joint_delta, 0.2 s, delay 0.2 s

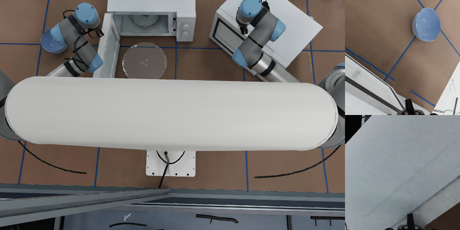R joints 54 -61 116 -106 103 131, 586 -323 278, 32 -13 -94, -94 -16 -30, 0. L joints -53 -110 -119 -80 -100 -177, 559 389 268, 36 17 -92, 73 56 39, 1. Camera -167 -12 1445, 24 1 -97, 2 -100 -1

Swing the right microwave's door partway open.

R496496495508498504499 L505504505492503497499
